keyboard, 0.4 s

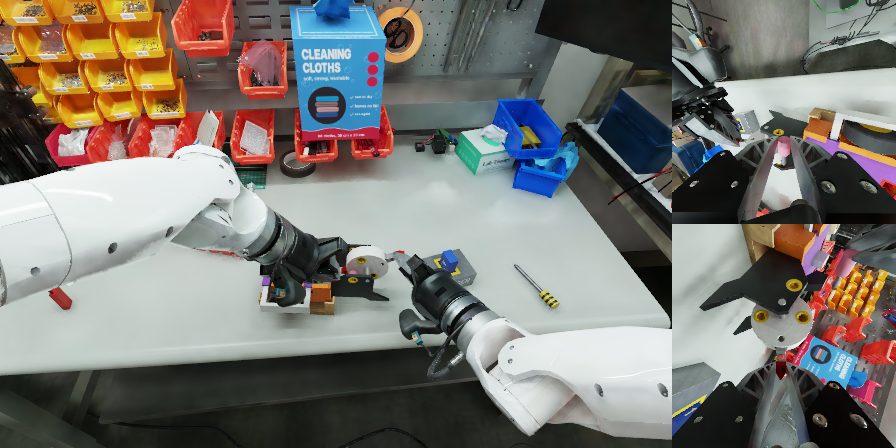R 122 532 421, -42 27 86, -50 -87 3, 11. L -8 520 372, 49 84 22, -87 50 5, 13. Camera 658, 0 73 69, 100 0 0

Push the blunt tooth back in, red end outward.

R> a7 f3 x11 L> x13
